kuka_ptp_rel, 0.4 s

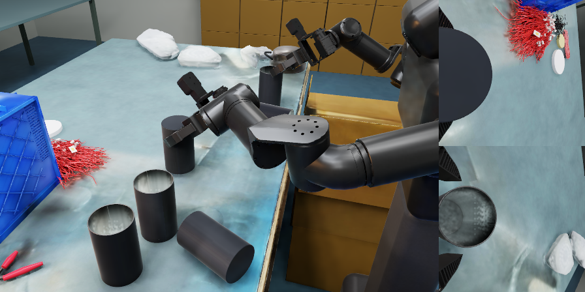R joints 6 -54 -33 -119 -107 61 -63, 455 -511 146, 70 -32 -64, -41 -91 1, 94. L joints -81 19 -80 -74 104 32 48, 680 -12 104, 74 -19 -64, -25 -97 0, 91. Camera 294 863 663, 23 -82 -53, -96 -27 -1

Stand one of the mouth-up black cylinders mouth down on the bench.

R: PTP_REL {A1 -1.33, A2 0.39, A3 3.43, A4 2.37, A5 5.64, A6 -1.25, A7 4.49}
R: GRIP(94.4)
L: PTP_REL {A1 0.39, A2 0.07, A3 -0.37, A4 0.38, A5 -0.51, A6 -0.21, A7 -1.02}
L: GRIP(94.4)
